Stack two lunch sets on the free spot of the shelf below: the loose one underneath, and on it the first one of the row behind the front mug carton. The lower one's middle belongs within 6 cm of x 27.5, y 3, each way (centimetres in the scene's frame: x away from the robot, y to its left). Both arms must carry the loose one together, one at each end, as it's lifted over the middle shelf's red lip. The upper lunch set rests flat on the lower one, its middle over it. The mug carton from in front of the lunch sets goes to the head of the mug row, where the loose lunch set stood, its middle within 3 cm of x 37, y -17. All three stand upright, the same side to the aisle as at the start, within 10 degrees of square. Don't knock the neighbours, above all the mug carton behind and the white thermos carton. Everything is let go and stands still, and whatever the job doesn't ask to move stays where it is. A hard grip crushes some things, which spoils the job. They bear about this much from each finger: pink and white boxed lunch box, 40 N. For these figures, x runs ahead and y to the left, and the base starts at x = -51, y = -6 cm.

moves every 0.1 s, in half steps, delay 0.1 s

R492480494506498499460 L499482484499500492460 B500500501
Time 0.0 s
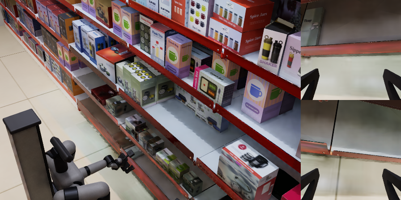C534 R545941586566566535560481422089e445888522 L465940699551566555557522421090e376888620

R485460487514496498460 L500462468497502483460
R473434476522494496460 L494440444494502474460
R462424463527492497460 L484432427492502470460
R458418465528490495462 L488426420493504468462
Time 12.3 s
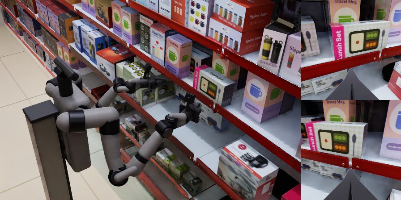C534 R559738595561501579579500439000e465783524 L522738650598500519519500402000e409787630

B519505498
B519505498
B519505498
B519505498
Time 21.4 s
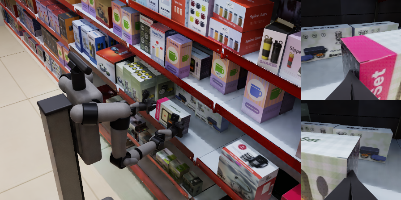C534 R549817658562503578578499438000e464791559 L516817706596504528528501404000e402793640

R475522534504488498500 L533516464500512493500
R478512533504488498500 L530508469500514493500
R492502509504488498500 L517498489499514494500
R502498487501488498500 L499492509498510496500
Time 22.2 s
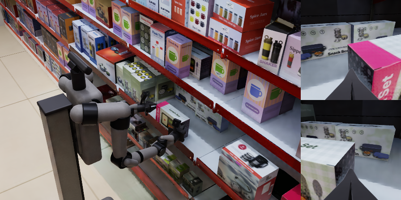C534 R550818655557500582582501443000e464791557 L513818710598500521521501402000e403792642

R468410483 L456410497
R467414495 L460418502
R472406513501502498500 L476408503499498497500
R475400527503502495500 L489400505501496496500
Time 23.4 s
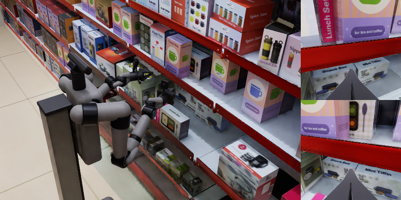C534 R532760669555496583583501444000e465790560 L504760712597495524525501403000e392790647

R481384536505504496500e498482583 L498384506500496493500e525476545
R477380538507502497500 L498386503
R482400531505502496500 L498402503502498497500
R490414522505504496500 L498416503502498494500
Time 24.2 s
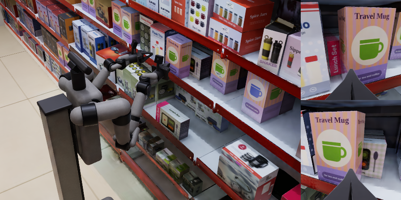C534 R526730679557489582582500443000e467784581 L503731713596490527527502404000e400784658

L500496500
hold
hold
hold
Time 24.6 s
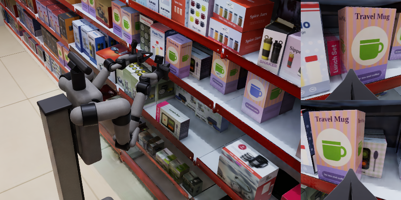C534 R526730679557490582582500443000e467784581 L503731713596490527527500404000e401784658

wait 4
R523500515 L522498514
R544502532 L545498530
R560496540 L561494538500502500500
R556482542e508472546 L560488540
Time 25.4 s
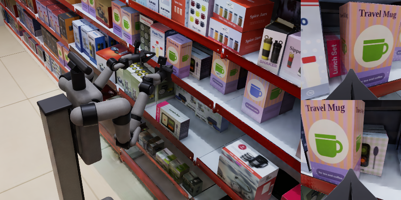C534 R532734684557493582582499442000e468782583 L509732717596491527527499404000e404782660

R551484539e506472545 L558488536504502498500
R553486540 L560490533
R556486542 L563490535
R539482531 L546488521
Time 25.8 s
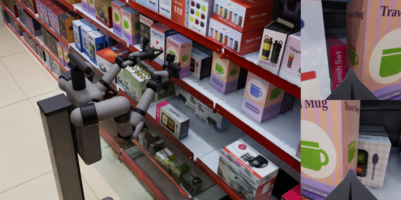C534 R543735692557492582582500443000e471777591 L520732726596490527527498404000e412776666

R529478529 L542486513
R532482535 L549490513
R512486537 L544494491
R487482534 L530488469
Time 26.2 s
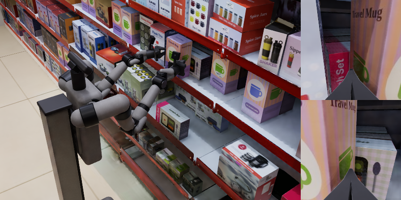C534 R549735699557492582582500443000e474771596 L529732729596490526526498404000e418772668

R473474530 L520484463
R468470529 L520480456
R469444525504496498500 L522452457501508498500
R471414522505492496500 L524428456501512498500
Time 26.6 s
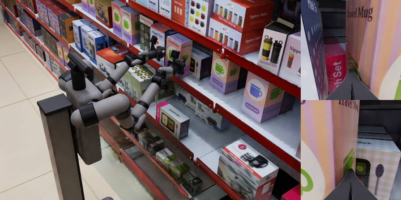C534 R550735701561493579579500439000e473769599 L531731728595492532532499405000e421771668

R470398521506490494500 L523414455503514495500
R471400519508490496500 L522412452503516492500
R470430521508488496500 L521444454502516494500
R470454521507488497500e509484504 L522468457501514496500
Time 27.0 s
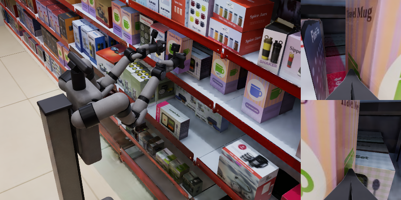C534 R550724701562493578578499438000e475765602 L531721728594492532532500405000e423767670

R470466521507488497500 L522482457501514496500
R470468521505490496500 L522482457501514496500
R470468521505490496500 L522484457501514496500
R470468521505490496500 L522484457499514497500
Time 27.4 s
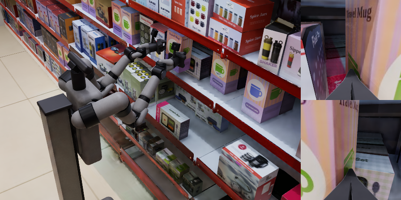C534 R550723701562493578578500438000e476764602 L531720728594492532532500405000e424767670

R470470521505488496500 L522484457499514497500
R470468521505488496500 L522482457501514496500
R468468522505490496500 L520482458501514496500
R468468522505490496500 L520482458502514497500
R470468521505488496500 L522482457502516497500
R474468500505488496500 L527482434502516497500
R479468477505488496500 L531482413501514496500
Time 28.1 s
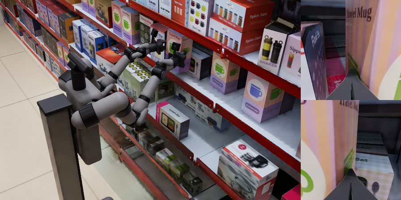C534 R550723700562493578579500438000e476765600 L531720727594492532532500405000e425767669

R493472460505488496500 L544484395501514496500
R502478458504488498500 L553490391501516498500
R503478459504488498500 L555490392501516498500
R503474463504486498500 L554484397499514497500
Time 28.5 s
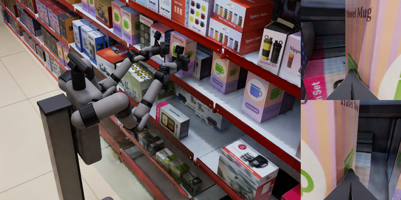C534 R556723687563493578578499437000e478769595 L537720714595492532532500405000e427768666

R504472464505486496500 L556484398501514496500
R507472464505486496500 L559482397502514497500
R492472487505486496500 L544482419502514497500
R492470487507486497500 L543480421501512496500
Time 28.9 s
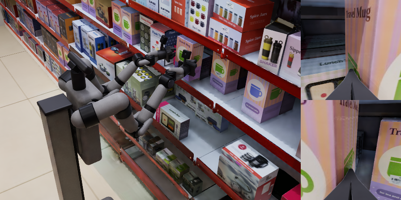C534 R564724675563494577577499436000e480772590 L545721702595492531531500405000e432769663

R497470476507484497500 L550480410502512497500
R509470461505488496500 L560480391502516497500
R493470486505488496500 L541480417501514496500e536498464
R494470491505486496500 L540478421501512496500e538498458
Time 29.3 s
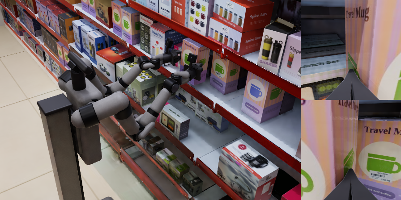C534 R569724667563494577577500437000e482773586 L551721694595492531531500405000e436768659

R503468481505484496500 L551482409501514496500
R515470467505486496500 L562484395499516497500
R518466476504486493500 L566478404501514496500
R522462486504486493500 L569474414503512495500e551474452
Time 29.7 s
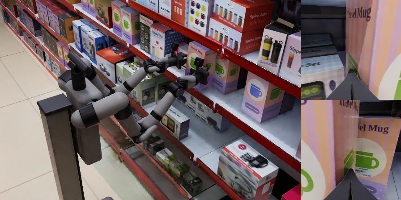C534 R577725657563495578578501437000e484773583 L559721684595492531531499405000e443767653

R517460497506486494500 L561474423503512495500e547478452
R521468494506486494500 L563480419501514496500
R524474492504486493500 L569486418501514496500
R513472499504486493500 L555484424502512497500
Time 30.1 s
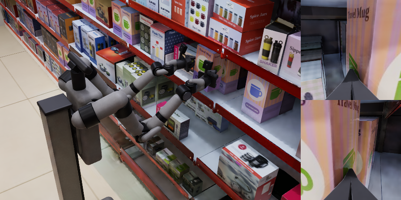C534 R587725649563494578578501437000e488771580 L570722677595492531531499405000e450764646

R495488511506486494500 L534496434503512495500e517494463
R485504516507486493500 L525516440503510495500e507510461
R482522519505486496500 L521530442501514496500
R477528528504486498500 L516538451501514498500
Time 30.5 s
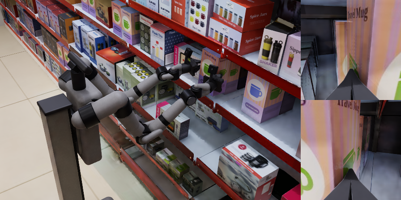C534 R593730643563493577577500437000e489771578 L575728672595491531531499405000e453763640

R478512526505486496500 L508524462502512497500
R480502520506486494500 L503512471504512498500e492516483
R493490503505486496500 L491504492504512498500e488516490
R508488484504488498500e516490479 L481500507498512499500
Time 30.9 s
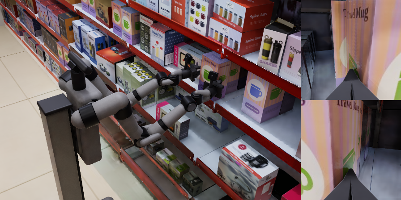C534 R592735643560491580580501440000e488773575 L575732671595490528528500404000e451767639

R509488468501494498500 L471498512500506500500
R506486454 L462502518
R479486448 L450508496
R452488449 L442514471
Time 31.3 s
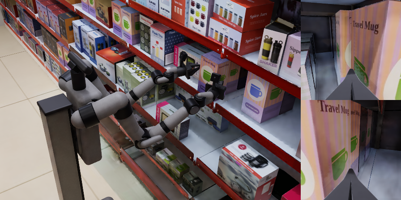C534 R592733637558491581582501442000e487775572 L567730673596489526526499403000e447772639

R451494458 L449510464
R450502467 L446506481
R437498475500502500500 L436508489499496504500
R446496481 L448506488e470526480
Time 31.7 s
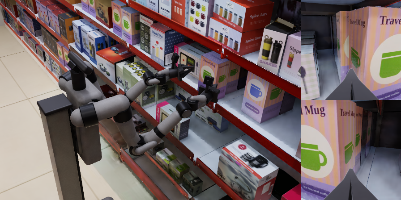C534 R580733630558491581582501442000e481781568 L555729668596489527527499404000e440778638

R452504514500504500500 L462504518500494507500e485514483
R453508539497508501500 L464502548499490509500
R447510551497508501500 L459490562498488506500
R473500523500506500500 L476492537501492503500
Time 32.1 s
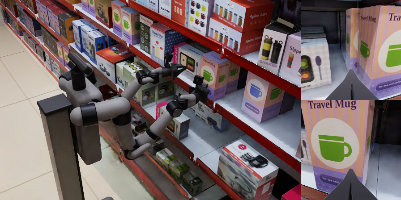C534 R570736637560493579580500439000e475785567 L547729675594495532532498405000e437780637

R474502521501506503500e491504496 L480496535501494506500
R465504532499510502500e487504498 L470494549500490507500
R446504553500506500500 L461490563500486507500
R474504526 L477488535502494504500
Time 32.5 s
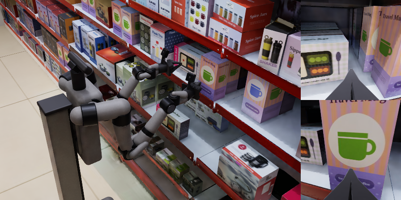C534 R562738645563495577577500436000e472786568 L541729684592499539539497408000e437780638

R476502522499506502500 L479490536501494506500
R465502535497510501500 L470492550500490507500
R447502551499506502500 L462484561500488507500
R474500526502506501500 L477488535502494504500
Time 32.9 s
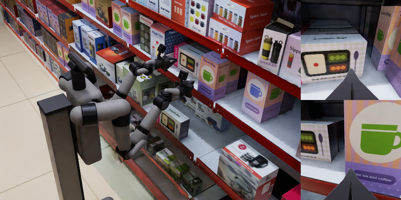C534 R554741653566498575575500434000e469787570 L535729694589504545545497411000e438779641

R477504523500508500500 L479488536502494504500
R470504531500510500500e491498511 L474490543500492507500
R461506541501504503500 L470486550501490506500
R478502526 L478484533502494504500
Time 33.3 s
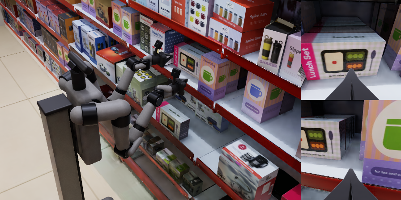C534 R549743659569499572572500431000e467787572 L531728701587507549549497413000e438778643

R487498516500504500500 L486492522502496504500
R490498512 L488492518502496504500
R490496512500506500500e476498525 L487492520
R488498514e471500529 L486490522503496502500
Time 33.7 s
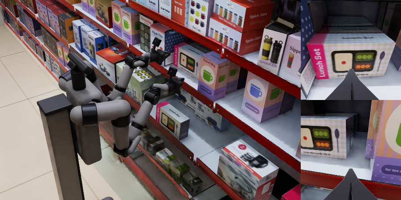C534 R545744663572500570570498428000e465787574 L528727707585509552552498415000e439776645

R488498514 L490492515503496502500
R491500511 L491492513501496503500
R491498511 L489494517
R491498511502502501500e478498522 L490492515503496502500
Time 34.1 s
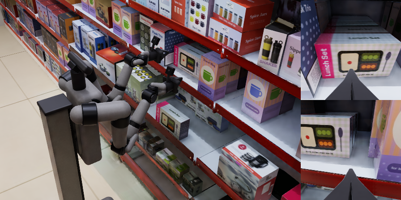C534 R543744665571500570570499429000e462787578 L526726709584510554554498416000e439776646

R494496508e475498524 L492494512
R496494507 L493496510
R501492503 L496496507
R500492500 L499494502
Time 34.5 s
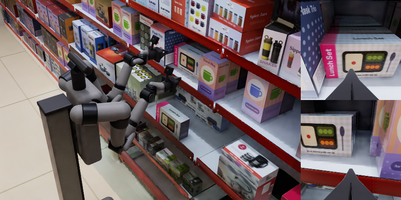C534 R542745667572501569569500428000e459787580 L525726711583511555555499417000e439775647

R500492500 L499494502
R500492500 L499494502
R500492500 L499496502
R500492500
R500494500
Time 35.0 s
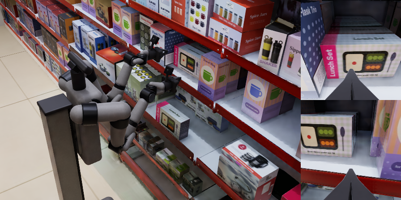C534 R541745667572501569569500428000e459787580 L525726711583511555555500417000e439775648

R501496498
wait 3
R500498500498502499540 L524496518499498502540
R499498502498502499540 L549496535498496503540
R499496502500500500540 L540496526497496501540
R499496502500500500540 L538490523498496499540
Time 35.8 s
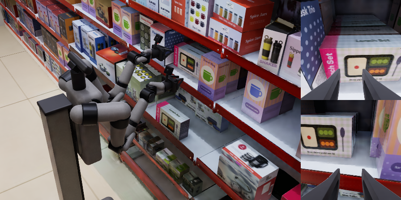C534 R541744667572500569569500428037e459787580 L530726715582513556556501417037e442771649

R499496502500500500540e486496514 L548494536497494501540
R499498502500500500531e483496515 L559494541496494502531
R498498503500500500514 L560490537498496499515
R499498502 L562488536498496499505
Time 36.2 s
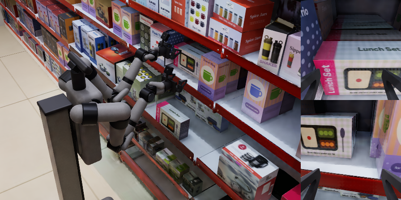C534 R541744667573500569569500427087e457787582 L540726722580514558559500419087e448764650

R499498502 L550494530
L546498525499498502500
L549506528
Re487496513 L529534514492500509500
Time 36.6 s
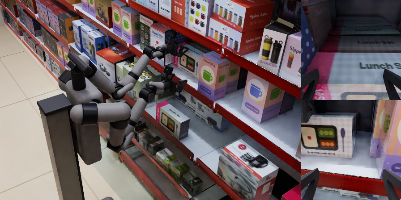C534 R541744667573500569569499427089e457787582 L551727731579516559560501420090e454754652

Re487496513 L507556500485500516500
L505554484487502516500
L510560478488504514500
L519558464490508512500
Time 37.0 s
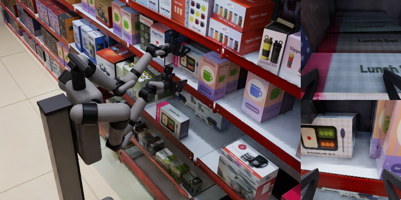C534 R541744667573500569569499427089e456787583 L552728731578521559560501420090e455751653

L526558453489512509500
L533558443489514509500
L538558439490516508500
L533532450493514500500
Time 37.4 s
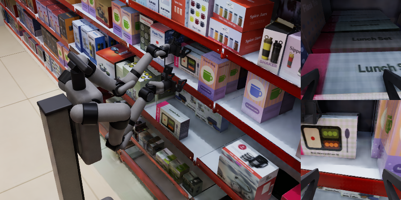C534 R541744668572500569569499428089e456787583 L553728726579522557558503418089e455751652

L524506468497512493500
L500486478502502487500
L478466483507494483500
R506494506502500504500e493492517 L452478485504484483500
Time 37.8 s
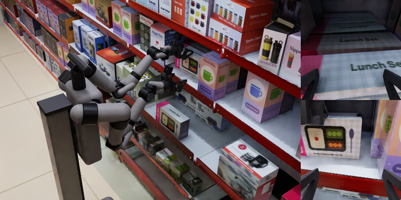C534 R541744667572500569569499428089e455787584 L554725721582515555556501417090e454756650

R509490511e493488524 L438498485500478486500
R509490508505502503500 L451518487497482491500
R523480523509504508500 L465530498488490489500
R539470538514504514500 L471522504482494481500
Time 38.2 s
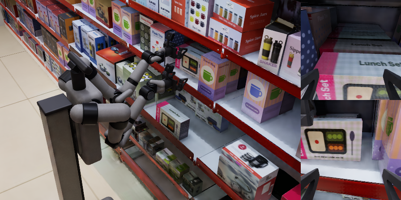C534 R542743670572500569569503428089e455785588 L545724719577507564564497423090e452763645

R546462535517506514500 L475518505481496478500e507514454
R544454532518508512500 L476520508482496481500e507512457
R541466532516506513500 L478520504482498481500
R537470527512506511500e529460532 L481514504483498482500
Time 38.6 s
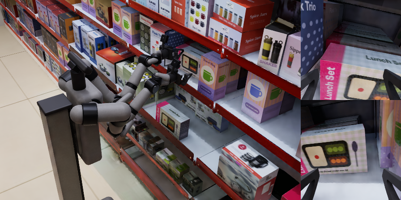C534 R551737680573501568567518428089e457777600 L539727721575504566565479427090e452767637

R531472518511506509500e532468521 L486514503487498484500
R525474517507504507500 L489510502489498488500
R521480512506504506500 L489510502489500491500
R519484508507504504500 L492508502491500492500
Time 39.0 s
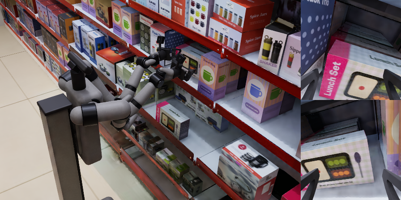C534 R555734684574501567564525428089e461771604 L536728721575502566564470429090e453768634

R516488506505504503500 L494508501493500493500
R515492503504504505500e523490498 L494508501493498493500
R515490503504504505500e524490497 L493506503493498493500
R515486503 L494508501493500493500e494506498
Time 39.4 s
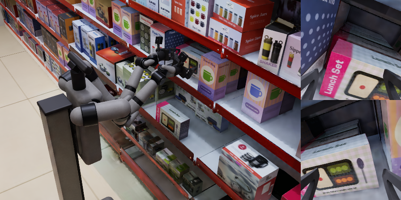C534 R557731687575500566563531429089e463768607 L535729721575501567563466430090e453768632

R514496504501504503500 L493506503494498494500e493506500
R511498498 L493508503
R506496494 L496508502
R504494493 L497506501
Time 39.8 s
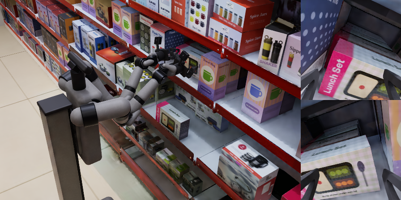C534 R558731688575501566562531428089e464767607 L534729722574501567562462431090e452769632

R504496493 L500504500
R504496493 L500504500
R506496492
R504496493
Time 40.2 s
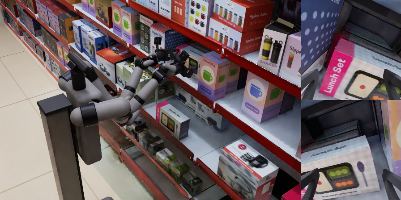C534 R558731688576501565562531428089e465767607 L534730722574501567562462432090e452769632

R505498496
hold
hold
hold
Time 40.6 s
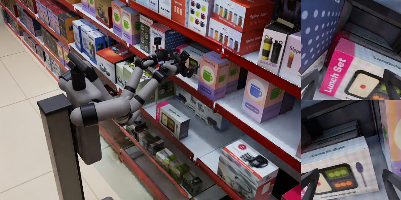C534 R559731687576501565561532428089e465765608 L534730722574501567562461432090e453768633

hold
R514498514 L516498513498498499500
R531496530502504501500 L531498525501494498500
R537492546 L546496533500492500500
R538484552501502498500e542442516 L551480532501492498500
R538480544e548444508 L545476530
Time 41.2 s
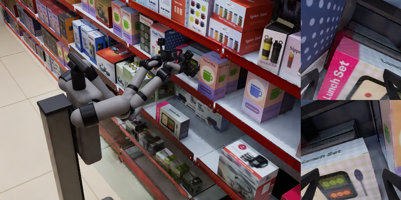C534 R566732693578502563559534426089e468760611 L540733728571501570565461435090e455765634

R533480537 L538478525
R525488524 L531482511503508499500
R513492521499496497500 L529482493503516499500e496490524
R497494522499492497500e521488490 L524490478501526498500e487506523
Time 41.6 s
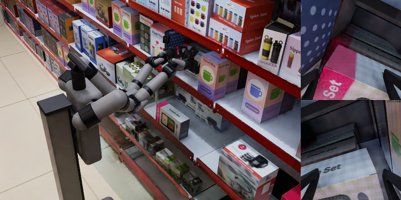C534 R573731699578502562558533426089e475751612 L547731732572500569563460434090e458758639

R488494521501492498500e521496487 L523496465502532501500
R476484518499494497500 L517484456502530501500
R466478516499494497500 L513474451501526498500
R443478503499496497500 L496474445499522497500
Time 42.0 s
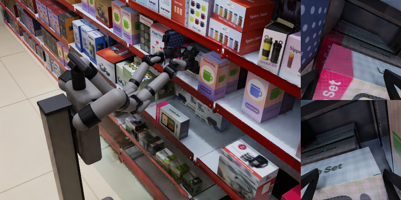C534 R573731698579502562558533425091e477752610 L546731729581501559555462426091e455762641

R428480486501498498500 L481476435499520497500e474536495
R440486496501494498500 L494480441501518496500e479528498
R442494497503494499500 L493488442501518496500
R430496487501496498500 L482490433499518497500
